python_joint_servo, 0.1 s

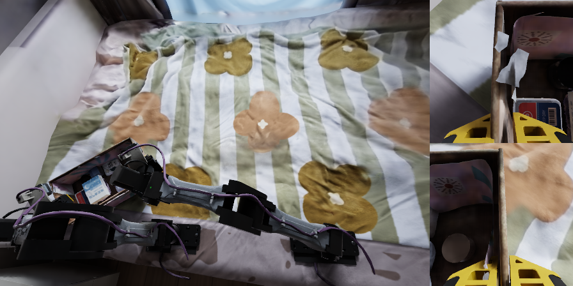R joints 77 148 129 -21 36 27, 244 363 132, 71 47 -52, 55 -84 0, 4. L joints 91 95 59 -23 38 46, 91 632 125, 61 41 -68, 57 -82 1, 8. Camera -1 9 792, 42 12 -90, 5 -99 -11
right.servo_j([1.341, 2.577, 2.246, -0.367, 0.623, 0.463])
right.gripper.move(0.004)
left.servo_j([1.596, 1.660, 1.028, -0.409, 0.664, 0.808])
left.gripper.move(0.008)

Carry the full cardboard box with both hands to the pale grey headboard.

right.servo_j([1.344, 2.607, 2.193, -0.272, 0.675, 0.524])
right.gripper.move(0.000)
left.servo_j([1.597, 1.684, 0.998, -0.257, 0.804, 0.837])
left.gripper.move(0.002)
